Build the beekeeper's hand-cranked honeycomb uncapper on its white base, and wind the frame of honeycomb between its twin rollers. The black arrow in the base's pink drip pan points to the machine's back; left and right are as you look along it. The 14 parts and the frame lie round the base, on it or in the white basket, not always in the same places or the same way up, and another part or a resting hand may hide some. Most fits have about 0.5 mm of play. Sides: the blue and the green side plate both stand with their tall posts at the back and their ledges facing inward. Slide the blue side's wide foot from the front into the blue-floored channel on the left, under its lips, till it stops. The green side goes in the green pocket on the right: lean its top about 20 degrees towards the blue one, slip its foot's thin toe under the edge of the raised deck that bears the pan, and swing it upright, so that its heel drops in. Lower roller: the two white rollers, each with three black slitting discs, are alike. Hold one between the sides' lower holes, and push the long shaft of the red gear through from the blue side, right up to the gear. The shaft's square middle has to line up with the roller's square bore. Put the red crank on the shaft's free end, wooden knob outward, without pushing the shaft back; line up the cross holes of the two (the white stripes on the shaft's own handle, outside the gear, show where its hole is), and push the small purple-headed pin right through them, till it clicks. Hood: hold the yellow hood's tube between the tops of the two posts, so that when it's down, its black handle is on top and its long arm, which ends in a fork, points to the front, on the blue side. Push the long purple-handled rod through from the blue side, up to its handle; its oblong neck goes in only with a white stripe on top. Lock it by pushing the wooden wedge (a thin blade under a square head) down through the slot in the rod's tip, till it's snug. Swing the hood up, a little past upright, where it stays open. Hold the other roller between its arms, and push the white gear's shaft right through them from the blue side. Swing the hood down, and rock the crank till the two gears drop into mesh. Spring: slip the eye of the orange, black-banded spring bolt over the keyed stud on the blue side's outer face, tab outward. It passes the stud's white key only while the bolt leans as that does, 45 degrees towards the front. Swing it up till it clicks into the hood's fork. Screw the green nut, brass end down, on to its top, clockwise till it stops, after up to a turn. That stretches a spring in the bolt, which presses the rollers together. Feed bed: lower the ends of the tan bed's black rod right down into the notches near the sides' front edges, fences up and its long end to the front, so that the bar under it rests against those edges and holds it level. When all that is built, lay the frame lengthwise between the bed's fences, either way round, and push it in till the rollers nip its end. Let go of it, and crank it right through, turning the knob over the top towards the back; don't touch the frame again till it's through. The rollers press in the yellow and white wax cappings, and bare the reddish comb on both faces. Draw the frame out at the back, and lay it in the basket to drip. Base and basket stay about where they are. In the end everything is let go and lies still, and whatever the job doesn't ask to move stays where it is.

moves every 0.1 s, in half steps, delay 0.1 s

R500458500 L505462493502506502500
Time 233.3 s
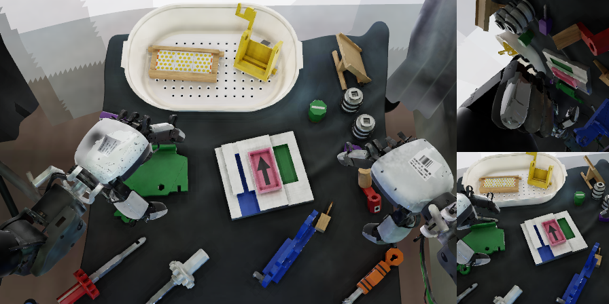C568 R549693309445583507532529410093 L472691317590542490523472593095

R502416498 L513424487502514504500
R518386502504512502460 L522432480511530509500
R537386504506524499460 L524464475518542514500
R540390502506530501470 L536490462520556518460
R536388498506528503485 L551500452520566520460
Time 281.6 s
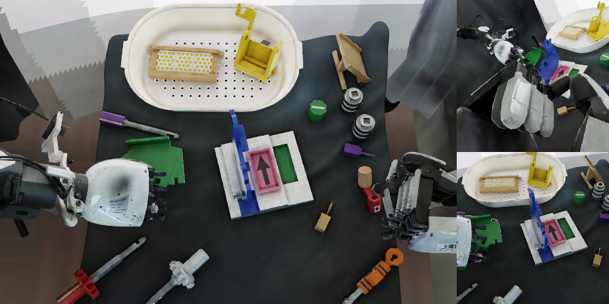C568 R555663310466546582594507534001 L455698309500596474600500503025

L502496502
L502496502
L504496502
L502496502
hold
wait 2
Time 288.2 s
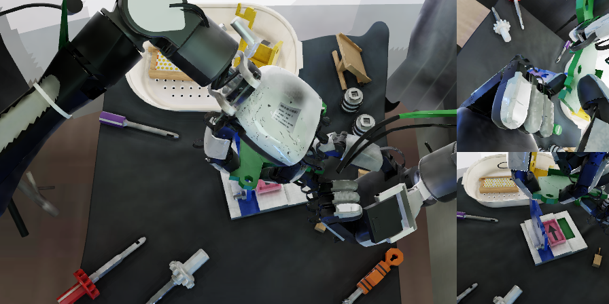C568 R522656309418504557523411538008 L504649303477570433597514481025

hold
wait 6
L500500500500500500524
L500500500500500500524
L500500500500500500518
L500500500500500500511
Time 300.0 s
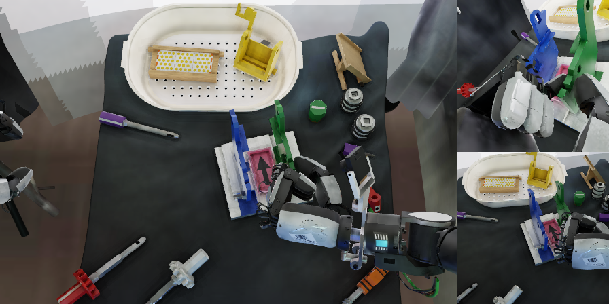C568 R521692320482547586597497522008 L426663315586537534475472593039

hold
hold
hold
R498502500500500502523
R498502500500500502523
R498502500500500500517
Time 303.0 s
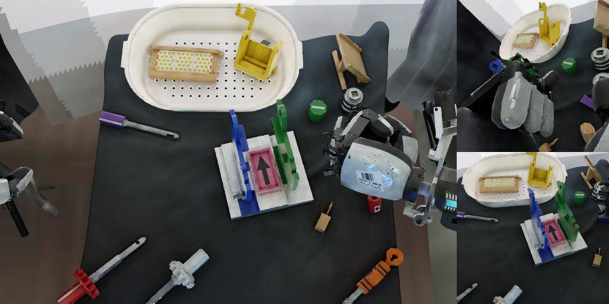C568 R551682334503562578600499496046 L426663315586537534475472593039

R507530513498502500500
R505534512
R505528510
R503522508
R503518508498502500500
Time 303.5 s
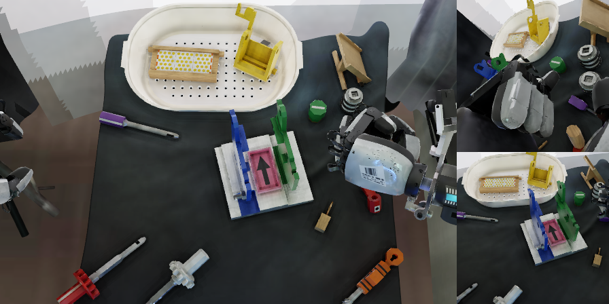C568 R553688336504563578600499495046 L426663315586537534475472593039

R501516506
R501516506
R503518506
R501514506
R498508502
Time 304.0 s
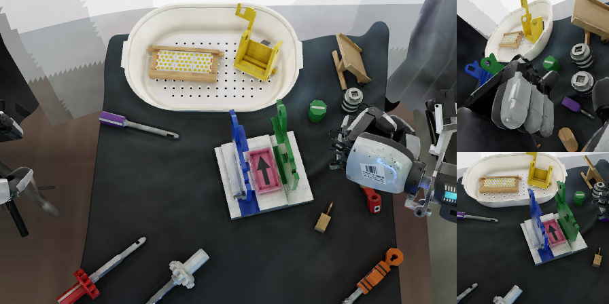C568 R554691338505564577600499494046 L426663315586537534475472593039

R496504500
R496502498
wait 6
R500516504
R499528506
R498534504
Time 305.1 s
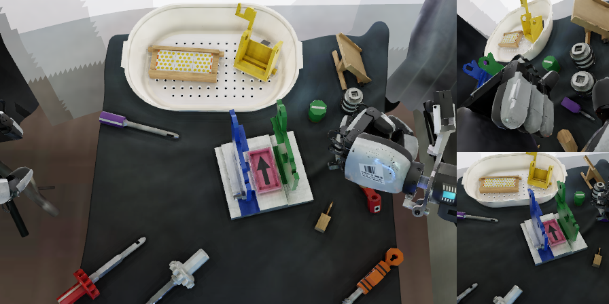C568 R554693338504563577600500495046 L426663315586537534475472593039

R499528506
R499522506
R499518506
R499514506
R499514506
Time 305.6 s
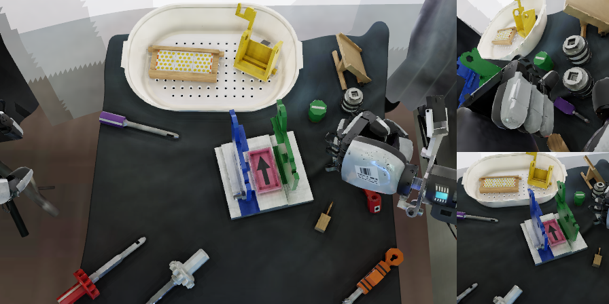C568 R554699340505564577600499495046 L426663315586537534475472593039

R499514506
R501514506
R500508504500500500460
R500502502500500500460
R500500500500500500467
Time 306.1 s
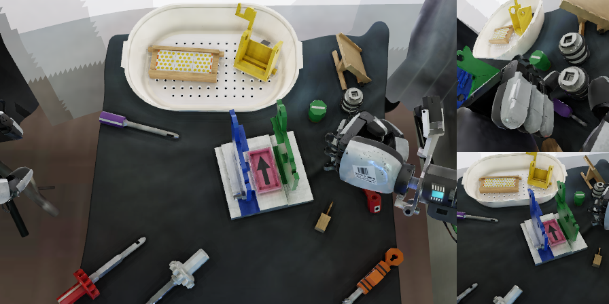C568 R554701340505564577600499495032 L426663315586537534475472593039

R500500500500500500473
R500498500500500500473
R500500500500500500473
R502500502
R502498502
R500498500
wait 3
R502482500
R502462500
R502448502
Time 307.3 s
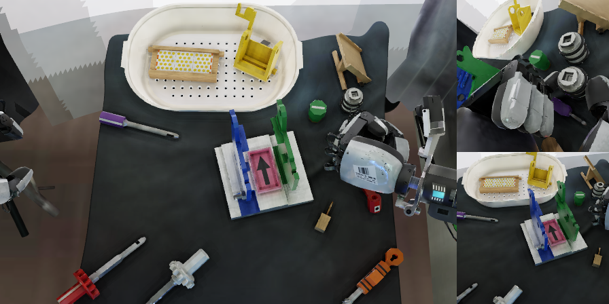C568 R554699340505565576600499495032 L426663315586537534475472593039

R502444504
R504464504
R502484502
hold
hold
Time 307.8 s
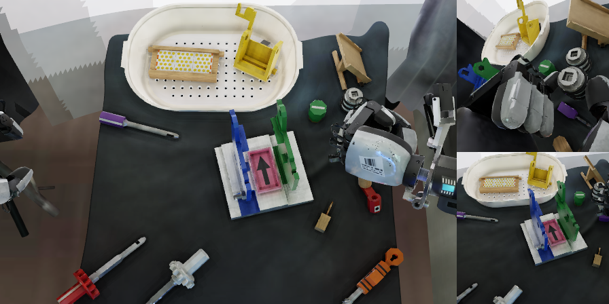C568 R555692341505564577600499494032 L426663315586537534475472593039

hold
hold
R483476494487508513490
R470454487475518527490
R454432481470526539490
R449430477464532544490
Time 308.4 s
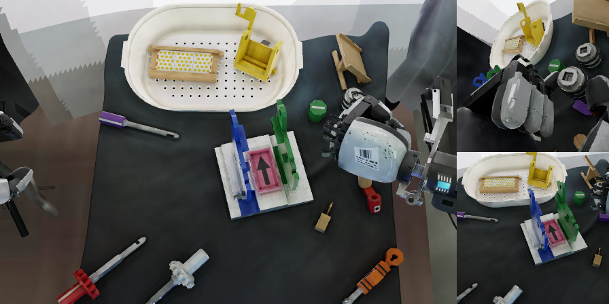C568 R549686338501576565598513483032 L426663315586537534475472593039

R443440474461534548490
R441448472459534549490
R438460468455534551490
R438466468455534551490
R432476467455532551490
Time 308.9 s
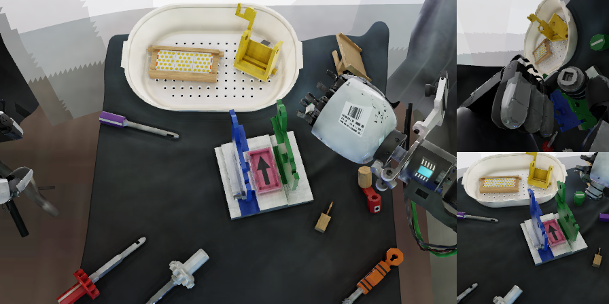C568 R535675332480591536574538445032 L426663315586537534475472593039

R428484465453532551490
R426492464453530553490
R424498462453528553490
R434508467459526547490
R445512474464522540490
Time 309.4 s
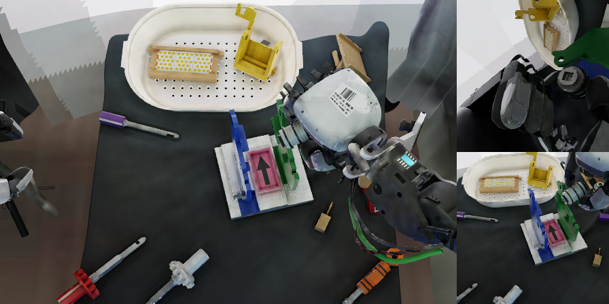C568 R521673325449585512538535415032 L426663315586537534475472593039

R455522479473518531490
R462528482477516527490
R475540489486510518490
R487546495493506509490
R496532500
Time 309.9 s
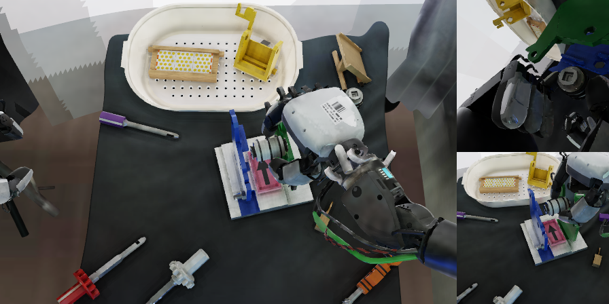C568 R514678322434575506522527406032 L426663315586537534475472593039

R498514502
hold
hold
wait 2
L503514474490490497500
L508528447479482494500
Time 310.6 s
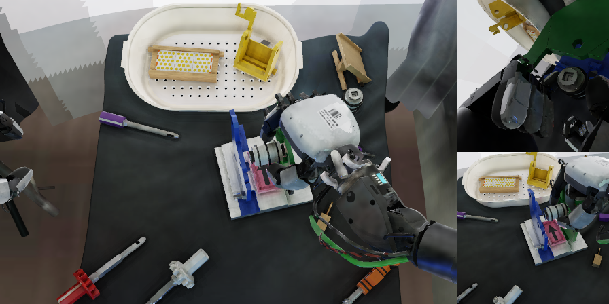C568 R514681322434575506521526406032 L426663314586537535473473593039

L507524457483486496500
L507526455481486496500
L508530447477482494500
L507524457481486494500
L509526453481486494500
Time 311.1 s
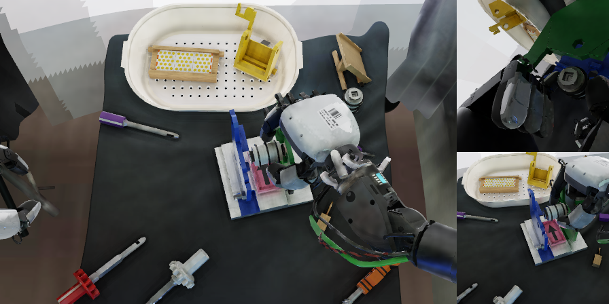C568 R514681322434575506521526406032 L428670301583539539461492592039

L506530445479482494500
L507526455483486496500
L509528453481484494500
L508532445477480494500
L509524455481486496500
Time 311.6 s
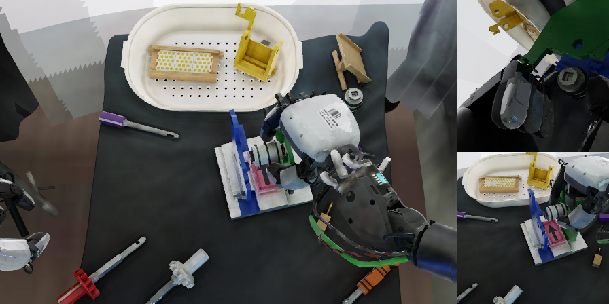C568 R514681322434575506521526406032 L429675292579542544450504586039

L511526453481486494500
L508530447479482492500
L509528453481486494500
L511528455481486494500
L509526455483484494500
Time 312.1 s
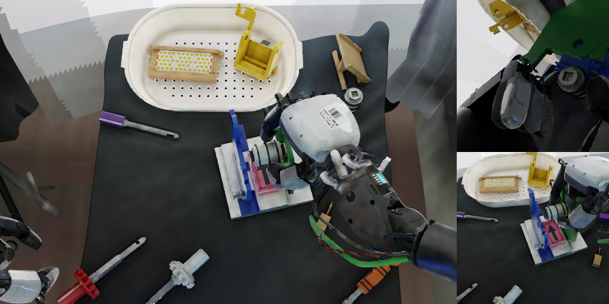C568 R514681322434575506521526406032 L431681281576546547440519578039

L511526455483484492500
L509516471489492493500
L506514477489494495500
L504514477490494497500
L505514475490492497500
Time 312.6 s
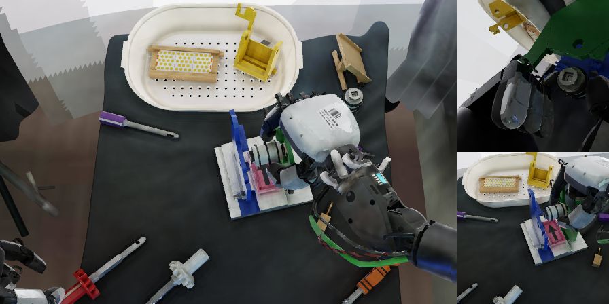C568 R514681322434575506521526406032 L432686274573548548435530570039

L506512479492492497500
L506510481494494497500
L506510483494496497500
L504510483494496499500
L504510483494494499500
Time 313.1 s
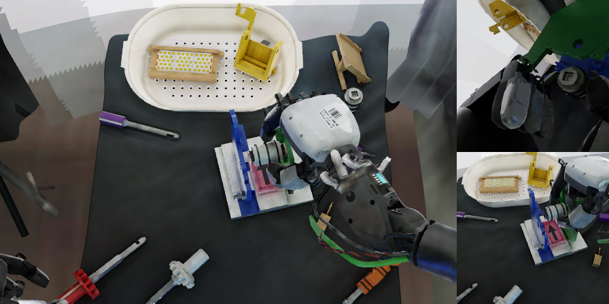C568 R514681322434575506521526406032 L433688270572550549432534565039

L505506487496496496500
L503504492
L502502496
hold
hold
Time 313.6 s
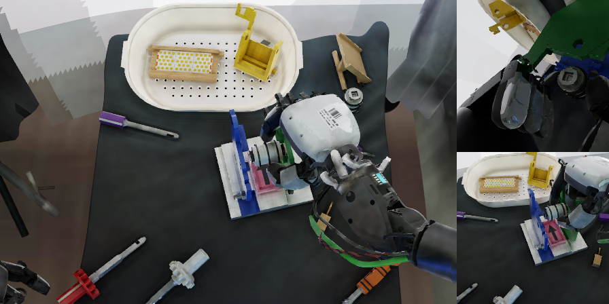C568 R514681322434575506521526406032 L433689268572549549431536563039

hold
L502520504
L503536508500500502500
L507534509
L511528507
L509526505
L509524505
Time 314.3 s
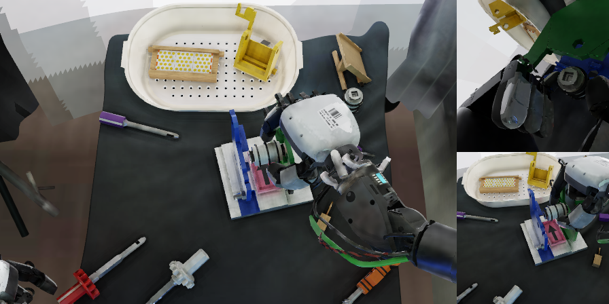C568 R514681322434575506521526406032 L434696269571551549431536563039

L509520505
L506514503
L506512503
L507512505
L509514507
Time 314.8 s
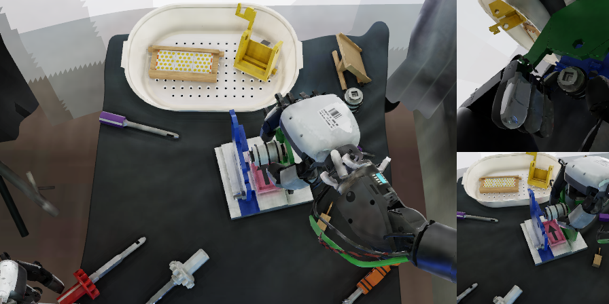C568 R514681322434575506521526406032 L436699270571551549431536563039

L507510505
L504504502502498500462
L500502500502498500462
L500500500500500500478
L502502500500500500486
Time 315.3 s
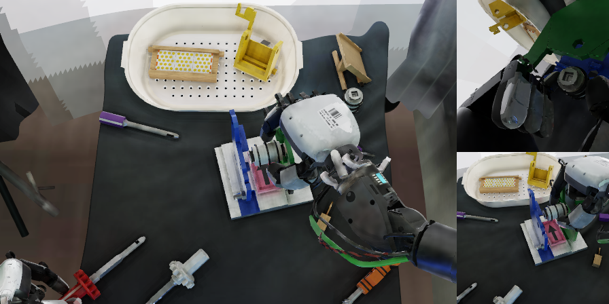C568 R514681322434575506521526406032 L436700271571550550431535563018

L502500500500500500486
L500500500500500500486
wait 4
L502482498
L504464496498500498490
L502452498
L494448505
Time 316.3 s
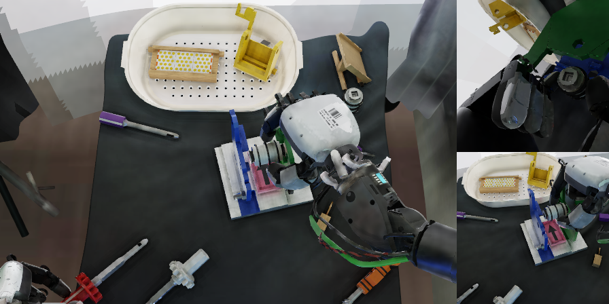C568 R514681322434575506521526406032 L438696269572549549431539562018

L492466505
L494484505
L498494502
hold
hold
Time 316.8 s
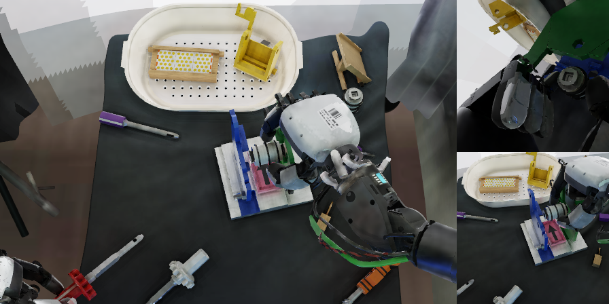C568 R514681322434575506521526406032 L437692270571550549431537562018

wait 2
L511498527512512503490
L522496554523522504490
L531494569528524501490
L535494567528524501490
L535496563528524501490
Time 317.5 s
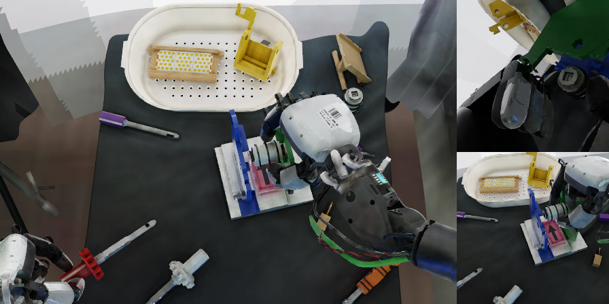C568 R514681322434575506521526406032 L441691280577546544441523578018

L535496563528524501490
L535496563526524501490
L535496565526524499490
L535494565526526499490
L535496563526526501490
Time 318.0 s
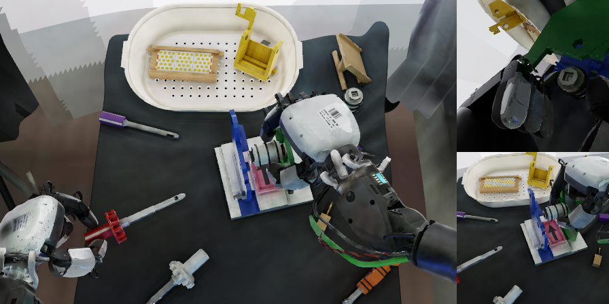C568 R514681322434575506521526406032 L449689295585539536460503592018

L533496561526524501490
L530498555522520502490
L522498540516516500490
L525498528510510499490
L524500522508506499490
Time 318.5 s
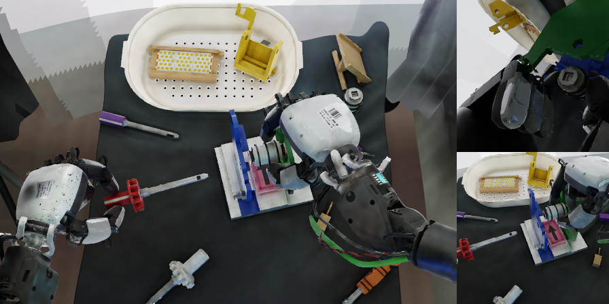C568 R514681322434575506521526406032 L454688306589536528475486596018

L526500517506506499490
L524500514504504500490
L519498512504504498490
L517498510
L515500510504504500490
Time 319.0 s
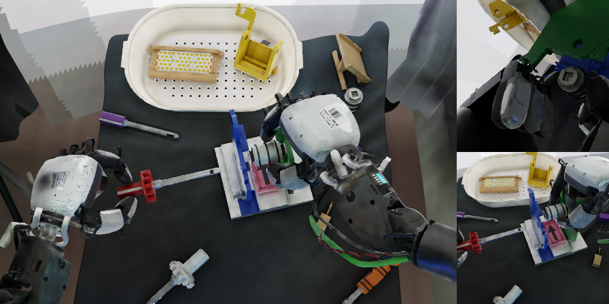C568 R514681322434575506521526406031 L459688309590535527478483596018

L515500510
L513500511
L509500507
L504500504
hold
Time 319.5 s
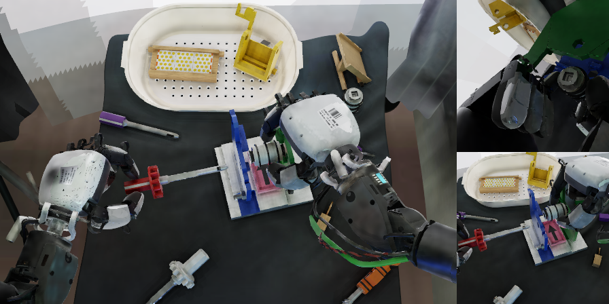C568 R514681322434575506521526406031 L461688311590535526480481596018

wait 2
R502508502503500490490 L510500499
R502516504504500481490 L514500497
R496512500503500488490 L513500495498500498490
R492508499 L514500497
R496510498500498498490 L514500497
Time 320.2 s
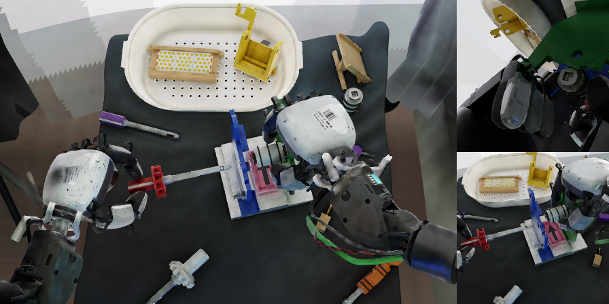C568 R514684323441581508523526406031 L463688311590536526480481596018

R500512498 L514500497498500498490
R500514500500500496490 L510500497
R500516500 L504500500
R498510498 L502500500
R500504500
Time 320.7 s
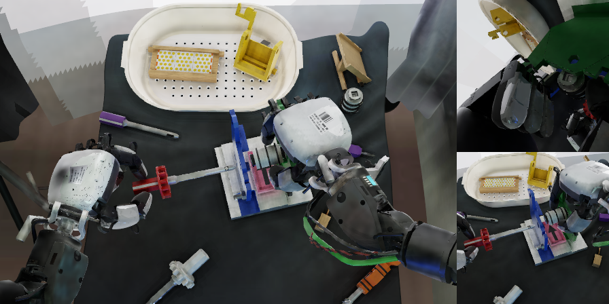C568 R514687323443582508524525406031 L464688311590535526480483596018

hold
hold
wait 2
R498504500
R498506498
R498510498
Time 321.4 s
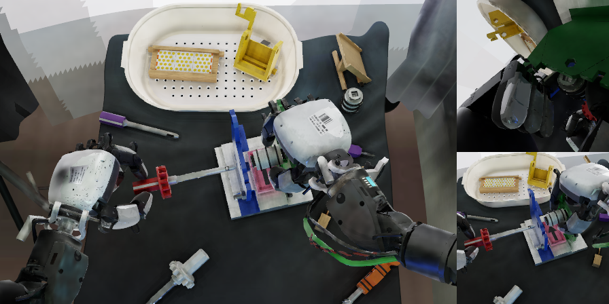C568 R514687323443582508524526406031 L464688311590535526480483596018

R500512500
R496510498
R489504495
R487500493
R496502498499500506490
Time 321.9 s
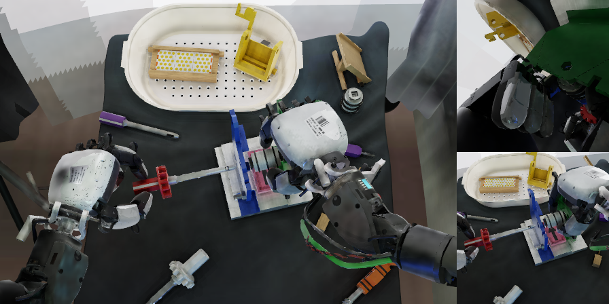C568 R513689322444582508524526406031 L464688311590535526480483596018

R504502502497500512490
R508504503499500510490
R506504501499500510490
R506504501497500512490
R506504499497500506490
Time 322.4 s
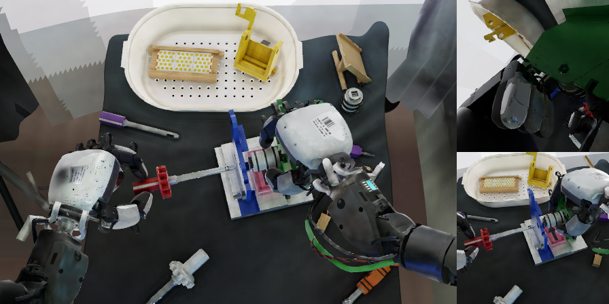C568 R513689323435576506521526406031 L464688311590535526480483596018

R508504501
R506502499
R504502500
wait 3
R502498498500500500508
R499498494
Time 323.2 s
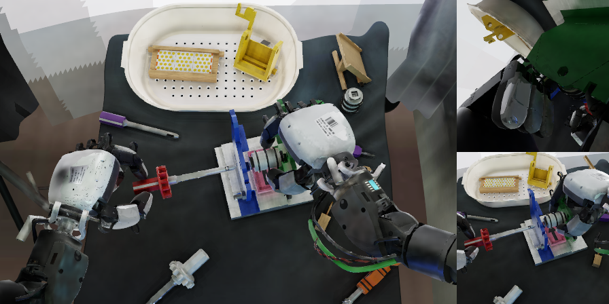C568 R514690323434575506521526406031 L464688311590535526480483596018

R500498496
hold
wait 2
L500498502
L499496506
L498496504
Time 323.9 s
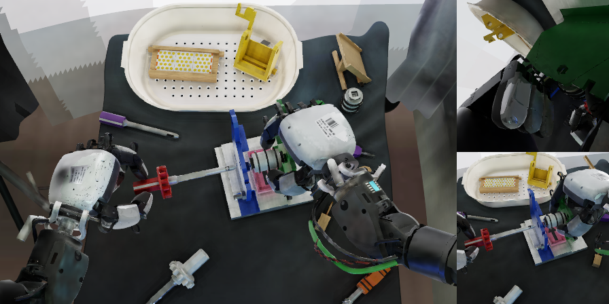C568 R514689322434575506521526406031 L465688311590535525480483596018

L498498502
hold
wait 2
L504500502
L510502501500500498490
L516502500
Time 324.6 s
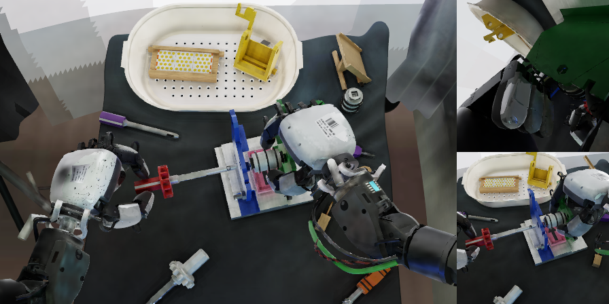C568 R514689322434575506521526406031 L465688311590535526479483596018

L516502498
L512502499
L512500501
L514500502
L518500502
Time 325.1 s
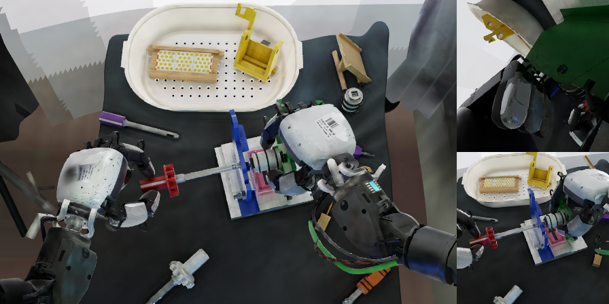C568 R514689322434575506521526406031 L468688312590535526479483596018

L514500501
L512500499
L510500501
L512500501
L514500501
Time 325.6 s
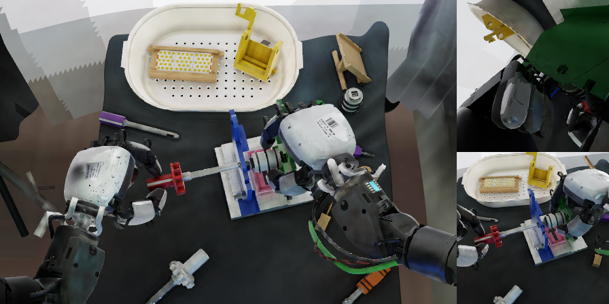C568 R514689322434575506521526406031 L470688312590535526479483596018

L516500500
L518500502
L520500502
L512500501
L510500503
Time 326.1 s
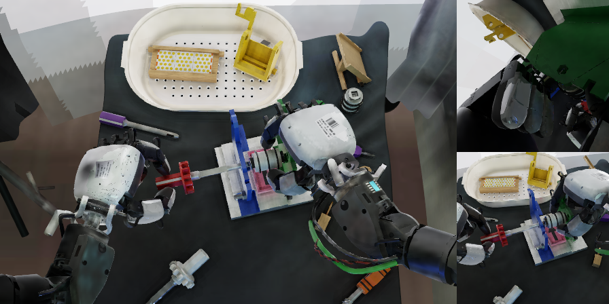C568 R514689322434575506521526406031 L474689312590534525479483596018

L513500507
L515500508
L515500506
L515500504
L517500504
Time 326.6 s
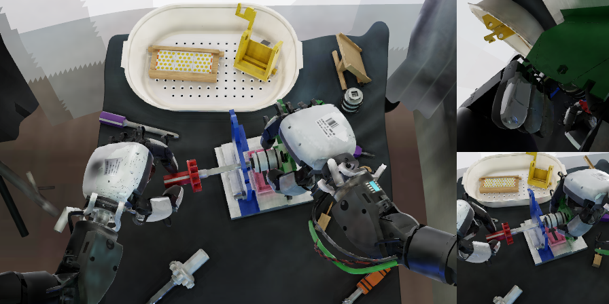C568 R514689322434575506521526406031 L477689313590535525480483596018

L510500503
L508500503
L508500503
L513498505
L515498506
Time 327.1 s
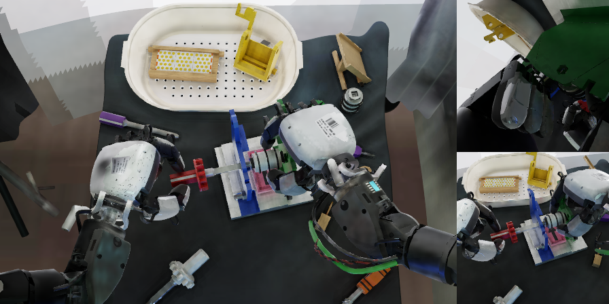C568 R514689322434575506521526406031 L479689314590534525480484597018

L517498506
L515498506
L513498505
L511498505
L511498505
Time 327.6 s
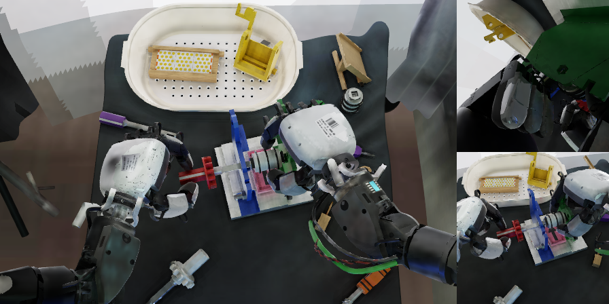C568 R514689322434575506521526406031 L482689315591534525480484597018

L513498505
L513500505
L513500505
L511498505
L511498505
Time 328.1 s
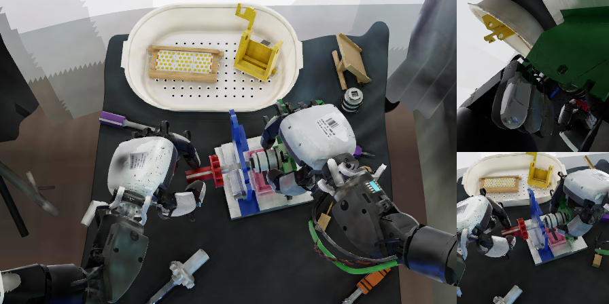C568 R514689322434575506521526406031 L485689315591534525480484597018

L509498505
L506500503
L502500504
L502498504
L500500500
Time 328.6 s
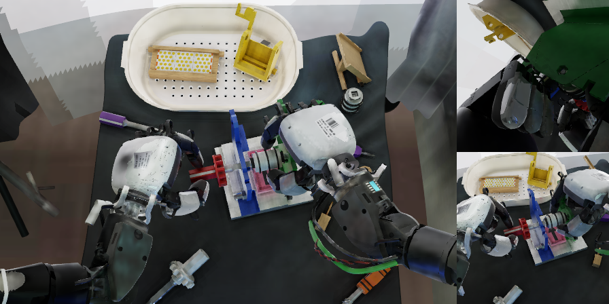C568 R514689322434575506521526406031 L486689315590534525479484597018

hold
hold
hold
L502500502
L502498502
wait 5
L500498500
L496498500
hold
hold
hold
hold
R500500500500498500526
R500500500500498500526
R502500502502500500518
R502502502502500500512
R502502502500500500508
